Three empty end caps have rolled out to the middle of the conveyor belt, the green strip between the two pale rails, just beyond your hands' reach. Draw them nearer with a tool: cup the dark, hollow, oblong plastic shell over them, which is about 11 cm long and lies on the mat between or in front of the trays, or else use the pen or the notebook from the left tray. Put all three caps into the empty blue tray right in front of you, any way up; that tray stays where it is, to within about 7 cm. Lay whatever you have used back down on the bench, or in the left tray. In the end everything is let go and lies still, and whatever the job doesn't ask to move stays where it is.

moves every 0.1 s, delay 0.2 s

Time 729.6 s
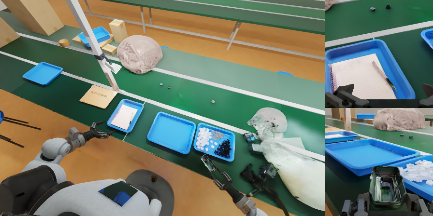C559 R576714268447523582584501554051e562651154 L410687329548559565579504439102e353637192

R499496500
hold
hold
hold
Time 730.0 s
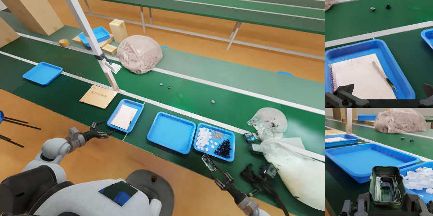C559 R575709268447523581584500555051e564647152 L410687329548559565579504439102e353637192

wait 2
R503497511503500492490
R506495522506501485490
R506490531508500483490
R506490535508500483490
R504491525506500489490e492515508
R502492524505500489490e490518510
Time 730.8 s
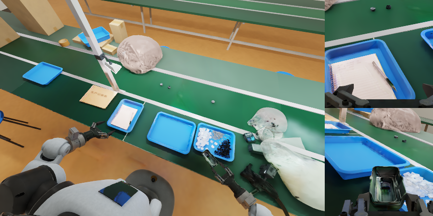C559 R579708279454528584582476552051e563648153 L410687329548559565579504439102e353637192

R507493531506501485490
R505489527505500490490
R504491526504499489490
R506495531505500485490
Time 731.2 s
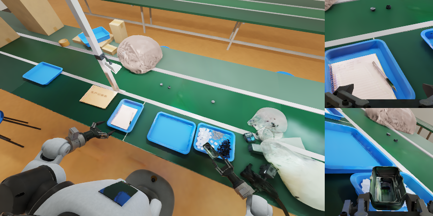C559 R581706287459529586577461550051e561653156 L410687329548559565579504439102e353637192

R502492525505500489490e495514514
R502493525504499489490e495514515
R507494532504500485490
R505491527504500489490
